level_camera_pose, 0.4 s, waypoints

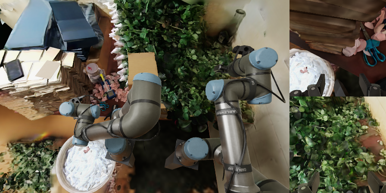R 432 661 502, 11 87 48, 97 2 -25, 87. L -400 1017 411, 1 95 31, 90 -15 41, 66. Camera 1098, 0 88 48, 100 0 0
R608665375511587548597502475087 L400754353501595531590485541066

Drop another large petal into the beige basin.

L425759365506589545598487512066
